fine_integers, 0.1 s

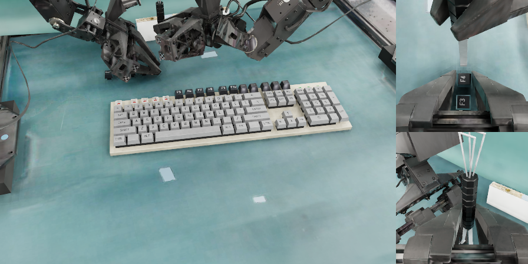R 168 96 119, 77 62 -14, 63 -78 0, 11. L 166 113 20, -6 -76 -65, -100 7 1, 15. Camera -447 179 487, 65 -17 -74, -24 -97 1
16806,9579,11904,-19727,-6954,-17042,1084,16614,11297,1966,16424,-17524,7493,1538

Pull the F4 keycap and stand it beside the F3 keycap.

16538,9065,12815,-19597,-6803,-17028,0,16628,11492,1520,16477,-17609,7453,3248
